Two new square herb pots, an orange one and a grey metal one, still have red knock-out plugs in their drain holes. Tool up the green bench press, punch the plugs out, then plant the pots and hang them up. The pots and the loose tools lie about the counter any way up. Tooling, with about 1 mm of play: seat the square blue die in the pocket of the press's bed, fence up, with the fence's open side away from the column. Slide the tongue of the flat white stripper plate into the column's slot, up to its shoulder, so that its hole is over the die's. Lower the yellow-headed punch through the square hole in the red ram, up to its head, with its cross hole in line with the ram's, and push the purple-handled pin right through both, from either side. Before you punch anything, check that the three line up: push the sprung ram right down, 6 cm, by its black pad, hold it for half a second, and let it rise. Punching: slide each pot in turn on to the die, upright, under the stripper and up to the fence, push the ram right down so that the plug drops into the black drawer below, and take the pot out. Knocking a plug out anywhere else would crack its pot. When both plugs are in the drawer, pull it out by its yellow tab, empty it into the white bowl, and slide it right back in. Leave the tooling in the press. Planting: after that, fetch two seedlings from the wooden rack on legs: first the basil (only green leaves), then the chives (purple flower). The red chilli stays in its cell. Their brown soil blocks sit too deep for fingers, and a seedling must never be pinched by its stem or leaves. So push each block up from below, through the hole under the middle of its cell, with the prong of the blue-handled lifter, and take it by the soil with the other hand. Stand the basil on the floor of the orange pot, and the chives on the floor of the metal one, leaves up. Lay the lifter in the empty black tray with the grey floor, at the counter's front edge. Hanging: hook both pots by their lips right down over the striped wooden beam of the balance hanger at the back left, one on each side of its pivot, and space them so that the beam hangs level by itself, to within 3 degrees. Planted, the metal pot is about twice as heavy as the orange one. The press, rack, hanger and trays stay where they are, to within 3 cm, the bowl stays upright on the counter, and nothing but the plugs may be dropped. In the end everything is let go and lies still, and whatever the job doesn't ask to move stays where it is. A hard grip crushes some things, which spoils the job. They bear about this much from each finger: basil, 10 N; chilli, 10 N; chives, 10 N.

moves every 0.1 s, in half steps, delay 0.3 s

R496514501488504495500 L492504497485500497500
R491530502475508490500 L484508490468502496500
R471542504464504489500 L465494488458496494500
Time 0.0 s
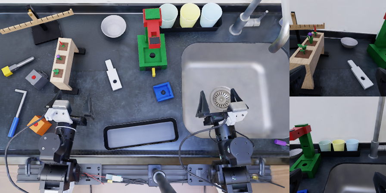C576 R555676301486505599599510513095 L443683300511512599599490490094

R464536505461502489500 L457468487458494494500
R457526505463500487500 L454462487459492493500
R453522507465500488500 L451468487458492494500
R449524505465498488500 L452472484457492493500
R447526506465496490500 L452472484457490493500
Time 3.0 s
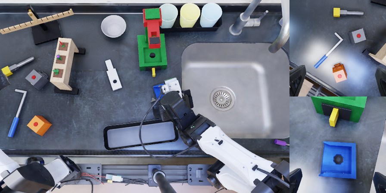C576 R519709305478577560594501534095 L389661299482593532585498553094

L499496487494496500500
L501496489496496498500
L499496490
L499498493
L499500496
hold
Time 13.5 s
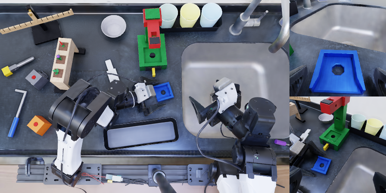C576 R543671301452549573584499555095 L515715310593525527528499404080

L500498500503500500460
L500498500500500500460
L499482498497500503490
L496468495494500505490
L499450498497500503490
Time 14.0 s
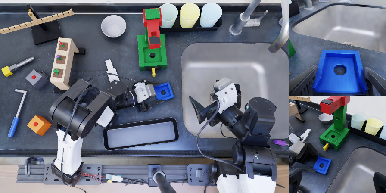C576 R543671301452549573584499555095 L515715310593525528529499404062

L500434500503502497490
L500454497
L499476493
L499488493
L499486493
L498484494
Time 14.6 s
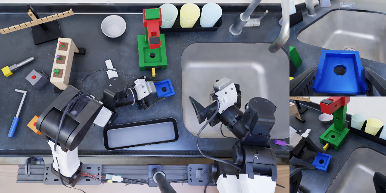C576 R543671301452549573584499555095 L515708311592525529530500405062

L499482496
L500482494
L500490494
L499498493
L499504493
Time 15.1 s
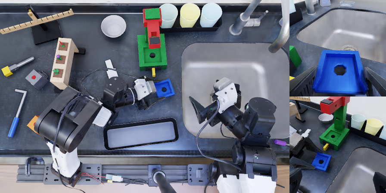C576 R543671301452549573584499555095 L515707311592525529530500405062

L499504493
L498502494
L499502496
hold
hold
hold
